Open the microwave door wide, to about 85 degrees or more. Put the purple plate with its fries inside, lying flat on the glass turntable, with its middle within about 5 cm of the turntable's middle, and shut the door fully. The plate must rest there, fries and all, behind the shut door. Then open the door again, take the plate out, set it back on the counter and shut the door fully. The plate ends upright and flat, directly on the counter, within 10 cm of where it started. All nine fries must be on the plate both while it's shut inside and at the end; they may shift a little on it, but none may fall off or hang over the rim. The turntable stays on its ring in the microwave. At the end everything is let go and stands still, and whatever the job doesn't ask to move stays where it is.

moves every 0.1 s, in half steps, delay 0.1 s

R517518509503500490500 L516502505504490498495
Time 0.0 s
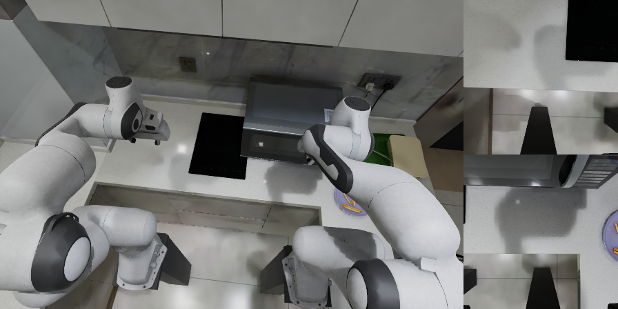C559 R586702366498600499599501490078e577616252 L423701379499600497600501492078e415613267

R531536518506500479500 L535506509508480495495
R542552525508502473500 L557512512506472496491
R542552527508502475500 L565514513500466496494
R542548527508502475493 L568512519498464496488
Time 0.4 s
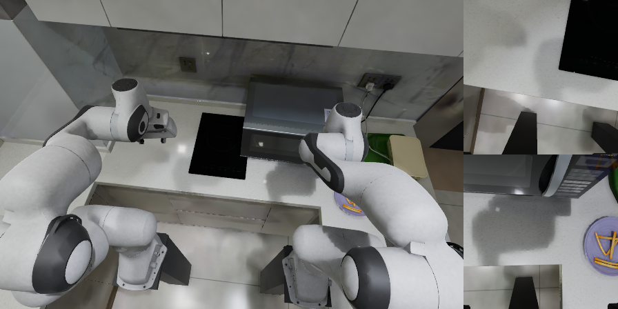C559 R592709370512599504599488489078e575614258 L431702381502600500600498509063e415613268

R540550525508504475493 L568512523498464496500
R536552525508504477500 L566512519498464496486
R536552527508504477500 L567512517498464496500
R534554530510506477495 L568512519498464496486
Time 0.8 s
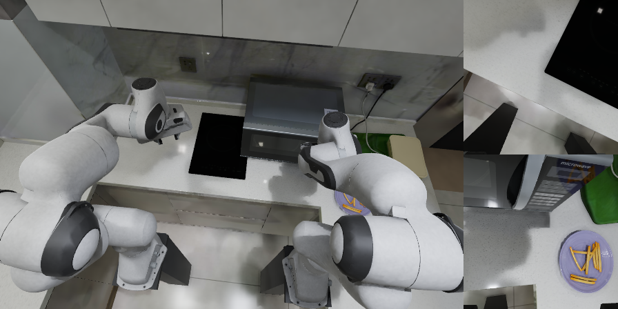C559 R600720375529595509595472486070e572611270 L445705385505600500593495536045e419610276

R528556532510506477495 L568512519496464496500
R518554531510506479494 L566512519496466496488
R512550531511506481500 L561510517498466496500
R506546530511500485500 L557510516498468496489
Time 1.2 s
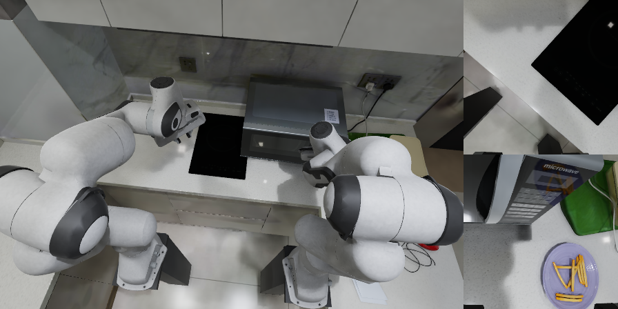C559 R606731381544589513589459479062e573610288 L459707388508600499580494560028e422609284

R506546528513494487500 L553512514496472496500
R506544526515488491494 L549510516496474496491
R504540524516484493494 L545508515496476498500
R504534522516484497500 L541508511498478498493
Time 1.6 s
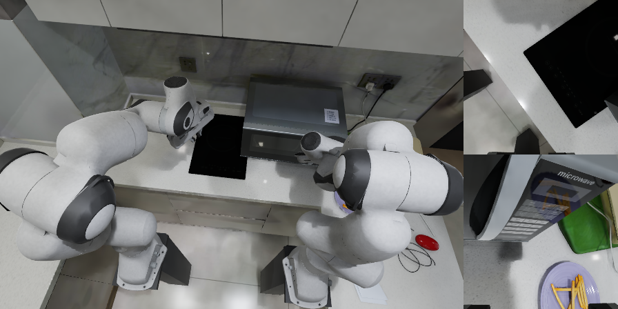C559 R607740386550583524586454480054e580611301 L469709391511599499565494576015e424608291

R501530520516482497500 L539508511498480498500
R501528516514480501496 L533508510498482498500
R503526514512482503500 L529506510498484498500
R503514510508490501500 L517502507498492498500
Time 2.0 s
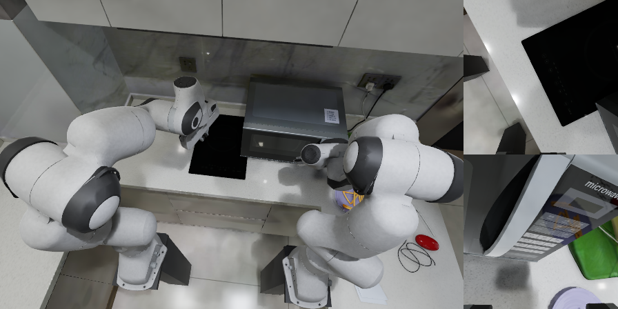C559 R607746389547579539588454487050e588613308 L477710393512599499553495585009e425608296

R501514508506492502500 L514504505498494498500
R497512508506488502500 L514504505498492498500
R501514508506490504500 L516504505498494500500
R503512508506492504500 L512504505498494500500
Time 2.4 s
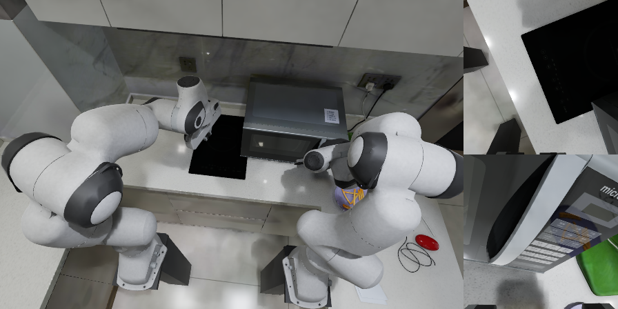C559 R607748390543578545589455491048e591614311 L479711393513599498548495587009e426608298

R501510508506490504500 L510502505500494500500
R498510506504492504500 L508502503500496500500
R500510506502494504500 L512504503500494500492
R498508506504494504500 L512504505498492500492
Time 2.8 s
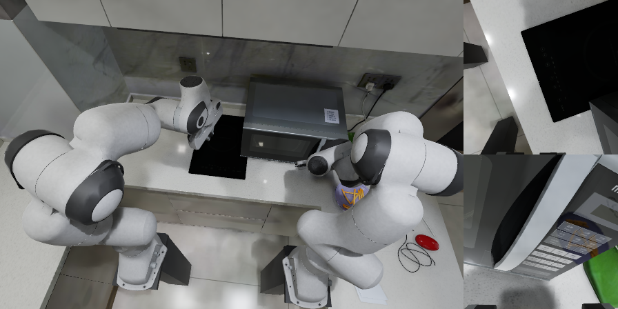C559 R607751392539577551590458495048e594615314 L482711394514599499544495590004e426608300

R498506504504496502500 L510504505
L504502504
hold
hold
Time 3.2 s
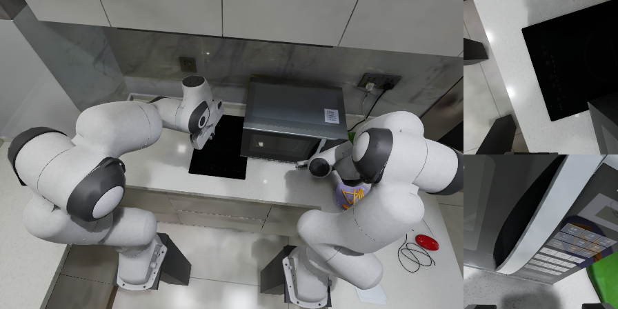C559 R607752392537576553591459497048e595616315 L483711394514599498542496591000e427608301

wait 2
R500500500504500506500 L523504506500498500508
R500500502509502509500 L545508511500494500500
R500504506515502517500 L563512515498492498500
R501508510520502525500 L563512517498492498500
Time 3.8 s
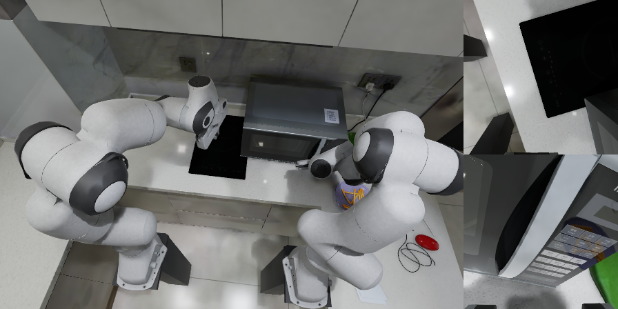C559 R607752392535576555592462494048e595616314 L488712395514599499540496592000e427608304

R505514520524502530500e681554452 L563510517500492500500
R506516530529502536500e706580440 L565510515500492500500
R505514546529502536500e694598443 L565512515498492500500
R510516547524502532500e661606452 L562512519498490498500
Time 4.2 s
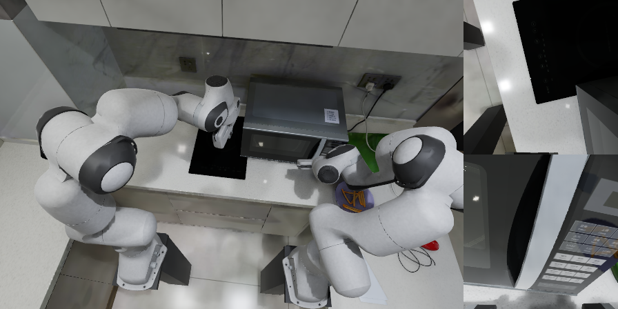C559 R607755396522574564598481489048e620625310 L503715399515599498533497594000e430610317

R507524536512500521500 L564512519498490498500
R496522530505498512500 L565512515500492500500
R496514530505498508500e540552499 L565512515500492500500
R500518524503500508500e551566486 L561512517500492500500
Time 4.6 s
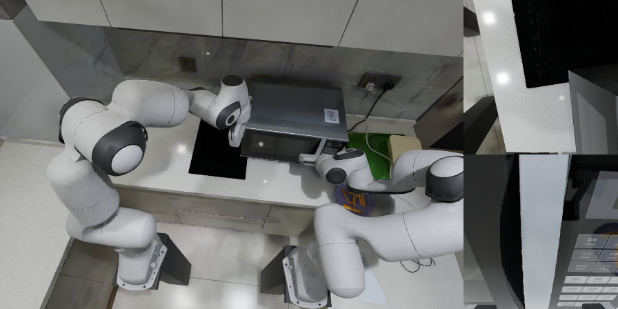C559 R608759403512570570599497487048e642642304 L517717402516599498527498596000e433615328

R507522514 L555510516498492500500
R505516514 L553510514498494500500
R498506520500498500495e520534499 L549508512498494500500
R498508520500500500495e527548490 L545508513500494500500
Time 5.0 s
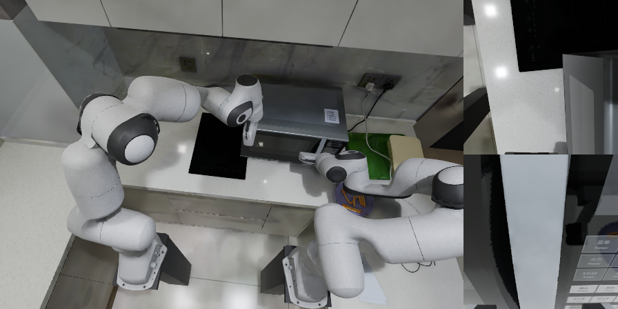C559 R609762407510570571599500486047e649652303 L528719405517599498521499598000e437620337

R505514510500500502495 L541508511500494500500
R505512508500498500496 L539506509
R501504510500498498495 L533506508498496502500
R499502508500500500495e517534487 L529506510
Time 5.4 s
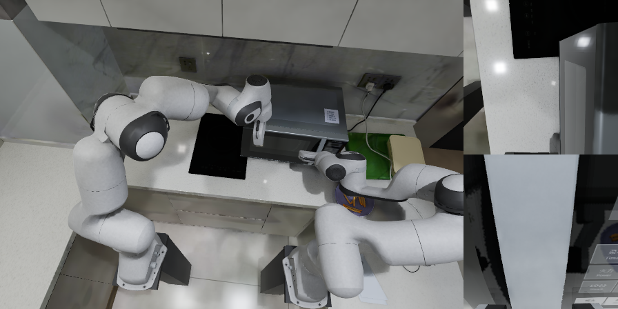C559 R609764410510570571599500487035e654660301 L537721407517599498517499598000e441624341

R500504498e522542472 L516502505
R502504494500500500495 L514502503500498500500
R500504494500498500495 L514502503
R494498502500498498495 L516504503500498500500
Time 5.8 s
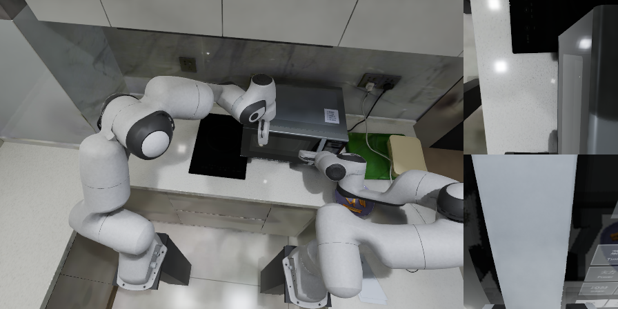C559 R610765410510570571599501486027e656665298 L541721408517599497516500599000e444626343

R496500502500500500495e506514496 L514506503
Re511524483 L510502503
R500504498 L512500503500498500500
R498504498500500500495 L514502503
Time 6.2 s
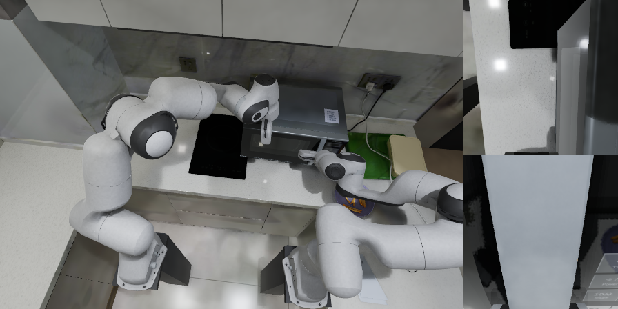C559 R609764411510569571599500486021e657666298 L543722409517599497514500599000e445628345

R498504500500500498495 L514504503
R498504500500500500495e507520489 L512504503500498500500
R498504498498500500508e507520489 L506502502
R498504498 L500500500
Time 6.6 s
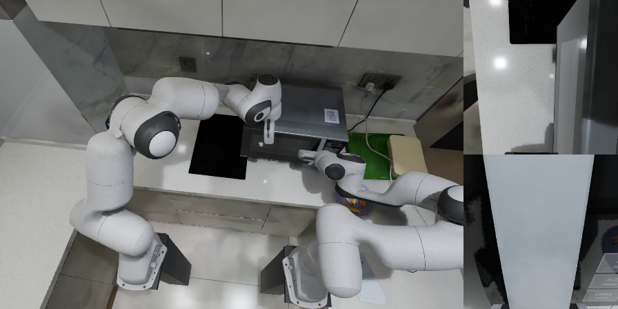C559 R610764411510569571599500487021e657667297 L546723410517598497513500599000e447629346

R498504498
R498504498
hold
hold
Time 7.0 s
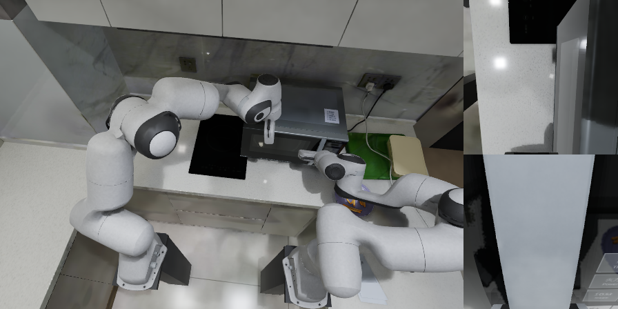C559 R609764411510569571599500487021e658669295 L546723410517598497513500599000e447630346

hold
R498504498
R498504498
R494504478500504500500 L522504504
R489504459500508500500 L545508509
R481504435500512500500 L567514513
R477504428498512500500 L567514517
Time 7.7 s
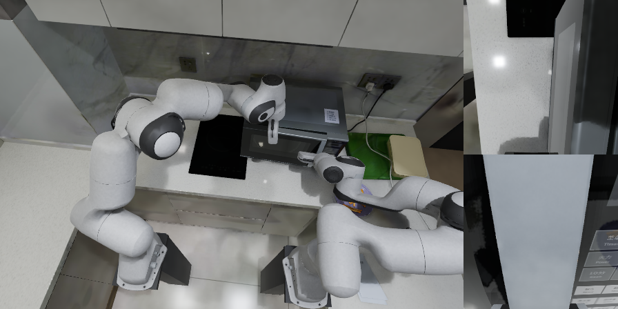C559 R608765406513569571598500482021e658669292 L552723410518598498513500599000e450633347

R471502428498512500500e502506448 L566512519
R469502432500512500500e503508454 L566510519
R465502434500512500500 L567512517
R463502435500510500500 L567512517
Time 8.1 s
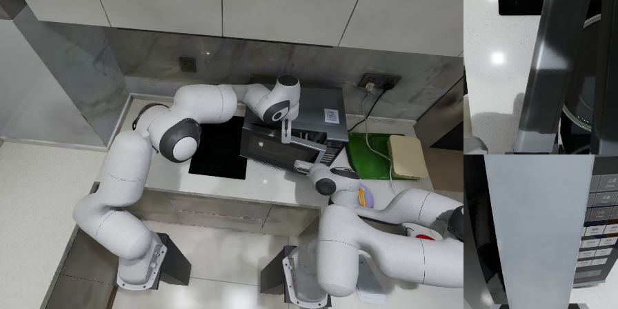C559 R603765392519570569596501472022e658668283 L565726413518598498513500599000e460644351

R466502446500508500500 L549510516
R469502456500506500500 L535506513
R480502477500502500514 L513502509
R487502491498498500506 L504500504
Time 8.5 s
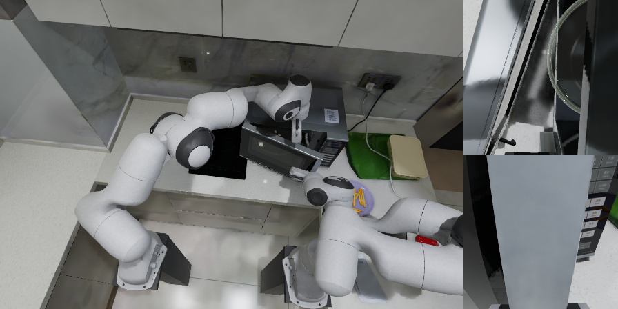C559 R598765382524569568594501466025e658668278 L575728415517598498513500599000e467654352

R494500494500498498515
R495498490500500496508
R486492471493496486513
R481488457486492475500
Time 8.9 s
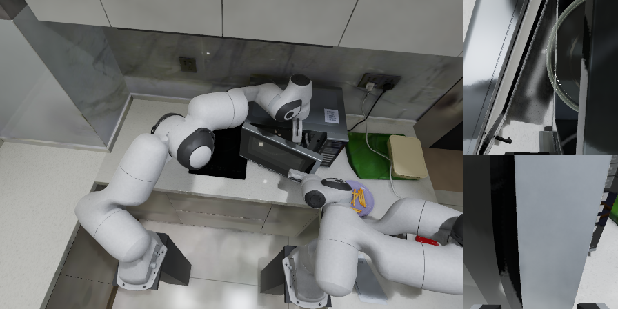C559 R596765379525570567595498468043e657667279 L575728415517598498513500599000e468654352

R502486470482490469500
R525488492484488469500
R554492504484488473500e456410527
R564494497482486475500e447402520
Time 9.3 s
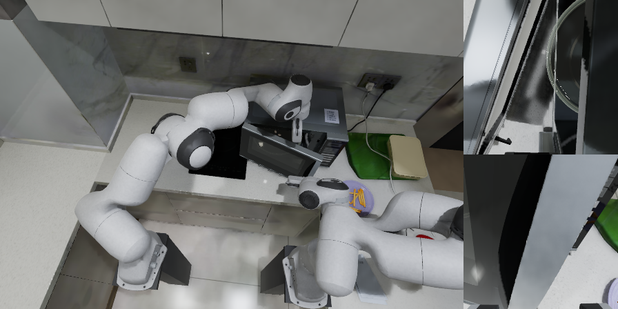C559 R598763374535571561594474477046e653656282 L575728415517599498513500599000e468655352

R566492497482484477495 L500520500
R564494499484486479495 L500540500
R564498495482484479495 L502556502
R562498493480482477500e455448513 L502554502
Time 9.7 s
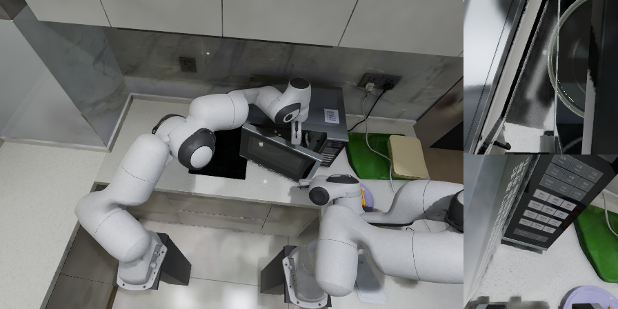C559 R612762374541572557589456492038e643640285 L575733415517599497513501599000e468656353

R550498500482478477500e452446534 L498532494
R539498507484476477500 L493514486
R533502508484476477500 L489504481
R538504505484478477500 L488504479
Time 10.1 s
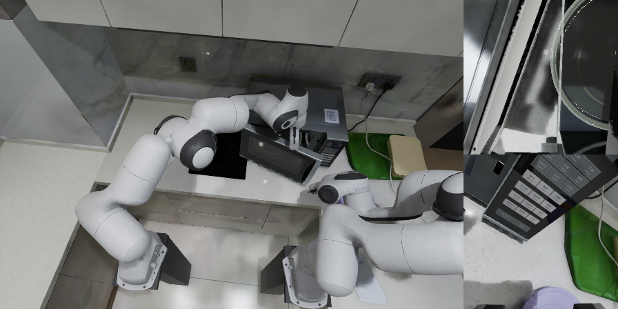C559 R622761374545571555579440512039e635631289 L574740414517599497513501599000e468658353

R539502507484480477500 L488504473
R535500509484482477500 L486500469
R528504504485496485500 L477498456
R522508496485508493500 L472498444
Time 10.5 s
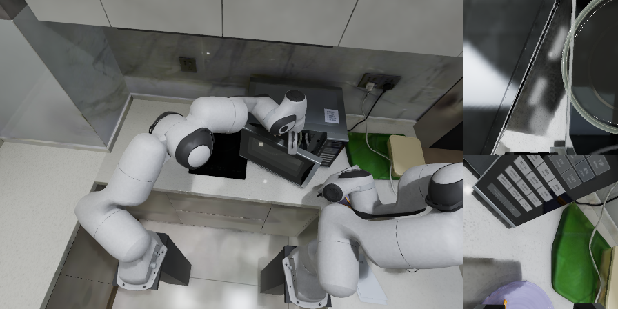C559 R630761375549569553566431529039e632629293 L572741408517599498513500599000e466652351

R518512495484518495500 L463498439
R518514495484526497500e496502532 L459500439
R514518495484532501500 L454500445
R512520497486532503500 L452500447
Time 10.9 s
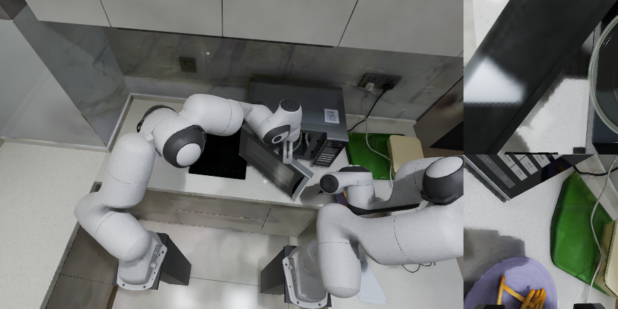C559 R634764373558573537569432526039e631629298 L565740396517599498513500599000e461641347

R510524493488530505500 L448500450
R510526493488530507500 L446500452
R508524495491528509500 L443498456
R506522498493526509500 L441498458
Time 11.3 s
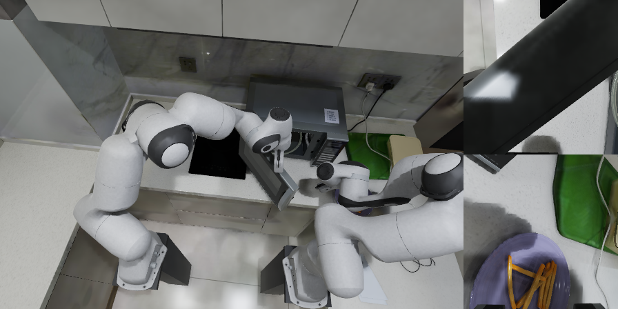C559 R637768372561577517577437513039e635633302 L555740386517599498513500599000e455632342

R506524496493522509500 L437498465
R506526496493520509500e515522517 L435500467
R504526498494518506500e515522517 L434500473
R502526498496516506500 L432500475
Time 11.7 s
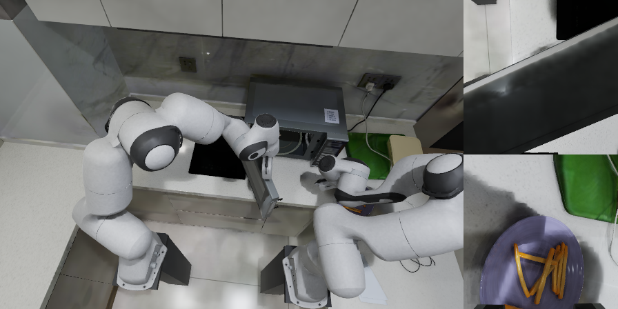C559 R638773371558581504581442502039e638637304 L542740379517599498513500599000e449624336

R502526496496514506500 L434498481
R506526496497512508500 L435498485
R504524500498508506500 L443498488
R502526500498504506500 L449500492
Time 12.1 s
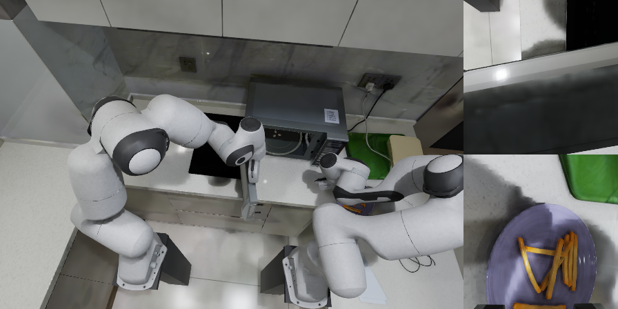C559 R639778371554584497584446494039e642642306 L530740375517599498513500599000e443619331

R502532500 L456500495
R502538500498500504500 L458498497
R502540500 L464492499
R502536500500498504500 L470484500
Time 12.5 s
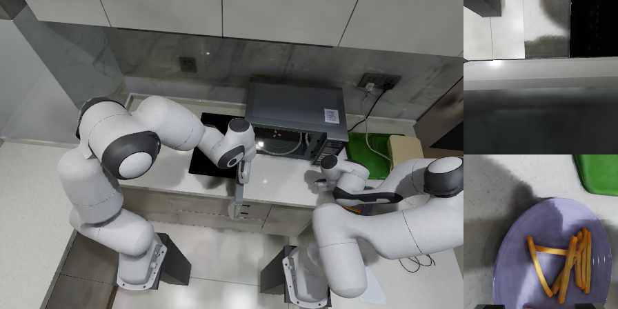C559 R640784370552585496585448493039e645647307 L521740375517599497513500599000e439616327

R502530502 L488462499
R500526500e505516514 L498448498
R500518500e501510514 L502458498
R496516502 L486480501
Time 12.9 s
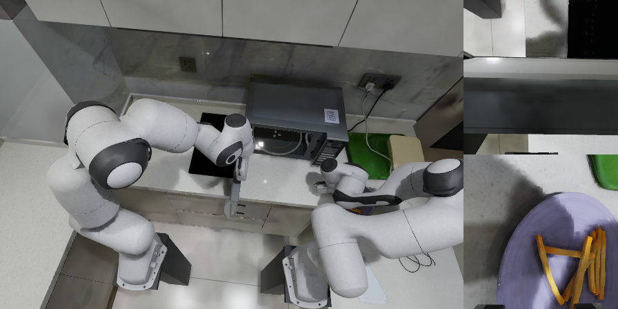C559 R640790370551586496586449494039e648652308 L519732374517598498513500599000e436613320

R498518500 L472492504
R500516498 L478490504
R500516500 L482488499
R500514500498500502500 L482496501
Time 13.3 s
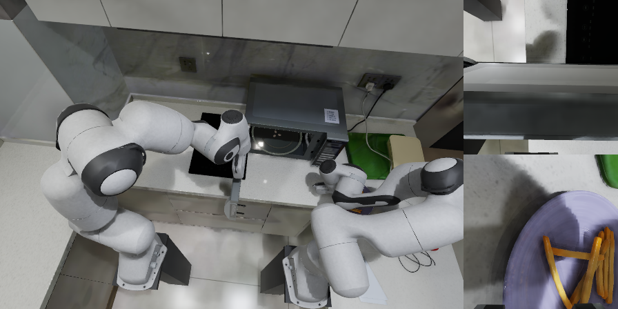C559 R640792370551586497586449493039e648653310 L516730375517598498513500599000e434611317

R500514500 L480498503
R498510500 L484496503
L486498501
L482498501
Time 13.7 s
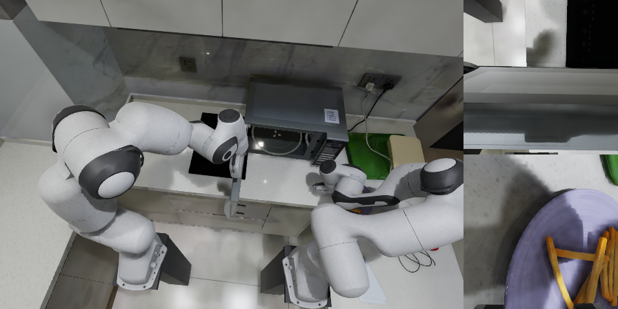C559 R640794370550587496586450493039e649655310 L513729376517598498513500599000e433611315

L480498503
L482496503
L488498501
L494498500
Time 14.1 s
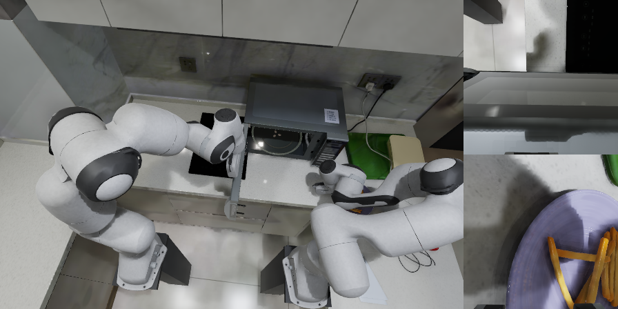C559 R640794371550587496586450494039e649655310 L510729376517598498513500599000e433610314

hold
hold
hold
hold
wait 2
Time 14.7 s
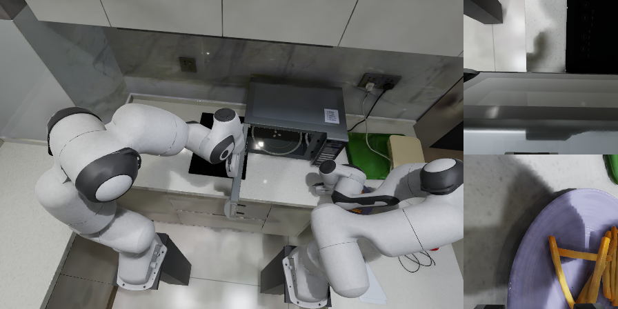C559 R640794370550587496586450494039e649655310 L510729376517598498513500599000e432610313

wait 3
R500506500
R500512500
R500514500
R502514500
R500514500
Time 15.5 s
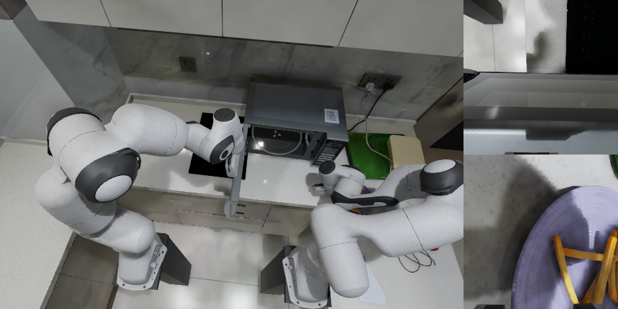C559 R640796370549587495587450494039e650657310 L510729376517598498513500599000e432610313

R500514500
R500514502
R500514502
R500514500
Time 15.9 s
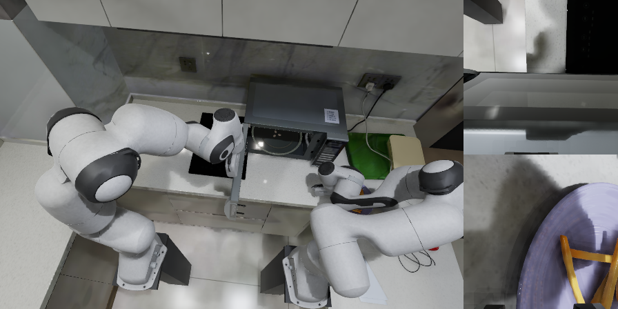C559 R640799370549587496587450494039e651660311 L510729376517598498513500599000e432610313

R500514500
R502510500
R500510502
R500508500
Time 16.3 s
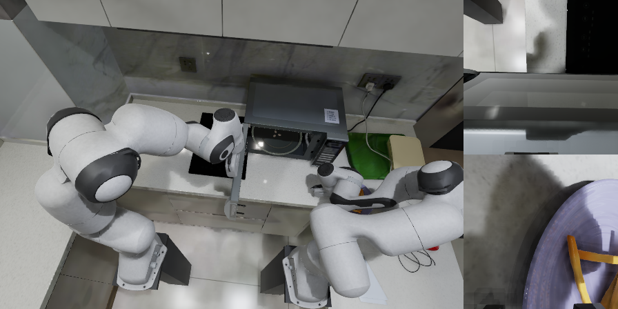C559 R640801370549587495587450494039e651662312 L510729376517598498513500599000e432610313

R500508502
R500508500
R500508500
R500508500
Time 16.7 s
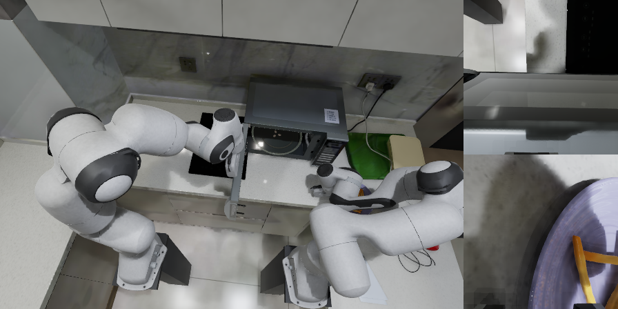C559 R640802370549587495587450494039e652663312 L510729376517598498513500599000e432610313

R502508502
R500508500
R500508500
R500500500
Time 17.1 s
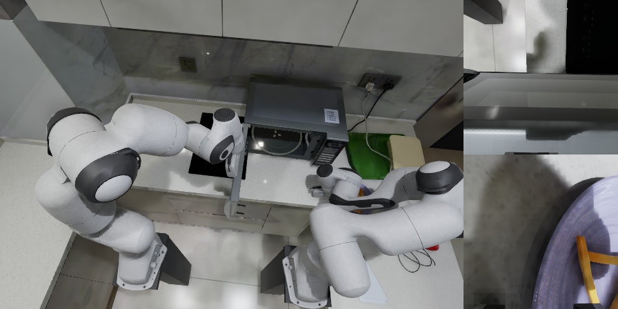C559 R640803370549587496587450494038e652663312 L510729376517598498513500599000e432610313

hold
R500498500
hold
R500482500
R500464500
R500452498
R500454496
R498460496
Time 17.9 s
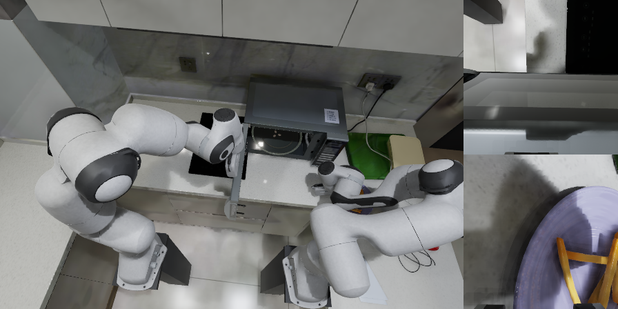C559 R640796371550587496586450494038e650658311 L510729376517598498513500599000e432610313

R498460498
R498474498
R500490498e488482505
R498502496e494494506
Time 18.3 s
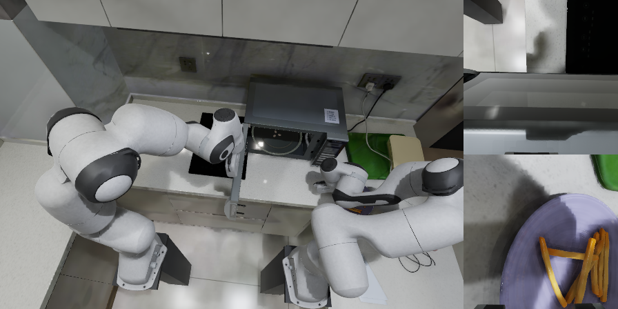C559 R640790371550586496586450494038e648652309 L510729376517598498513500599000e432610313

hold
hold
hold
hold
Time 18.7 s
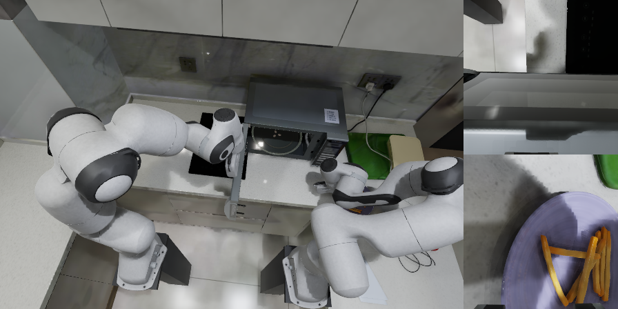C559 R640790370550587496586450494038e647652309 L510729376517598498513500599000e432610313

hold
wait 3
R500506500
R500512500
R500514502
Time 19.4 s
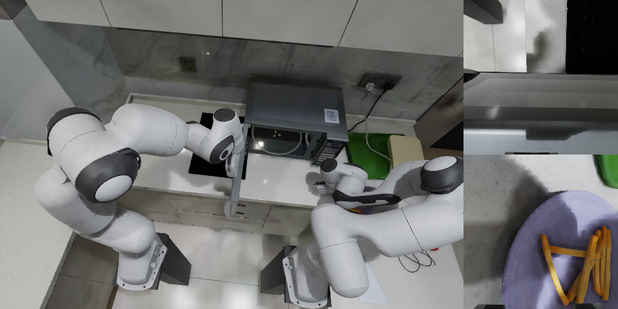C559 R640790370550587496586450494038e647651310 L510729376517598498513500599000e432610313

R502516504
R502516504
R500516502
R500516502
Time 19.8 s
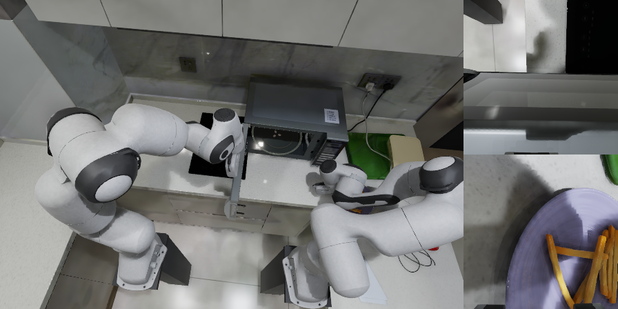C559 R640793370549587496587450494038e648654311 L510729376517598498513500599000e432610313

R502516502
R502514504
R500514504
R500516502
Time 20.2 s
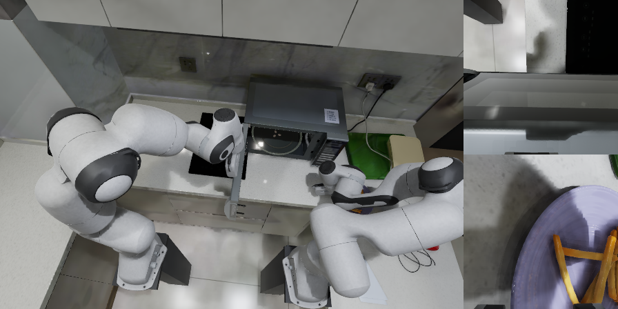C559 R640796370549587496587450494038e649656312 L510729376517598498513500599000e432610313

R500516502
R500514502
R502512502
R502512502
